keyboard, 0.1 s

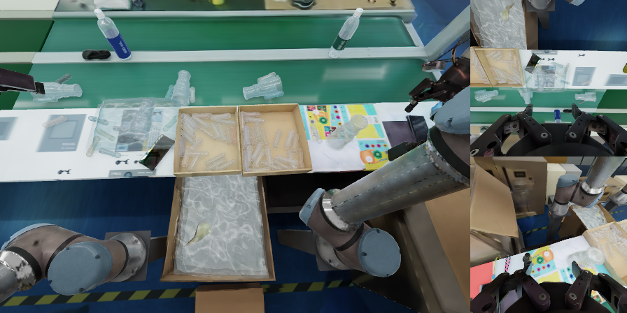R 627 527 352, -23 88 -42, -95 -11 29, 87. L -454 332 277, -2 88 48, -100 0 -5, 88. Camera 755, 2 93 36, 100 -2 0

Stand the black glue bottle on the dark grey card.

R> d11 f20 s1 k4 q1
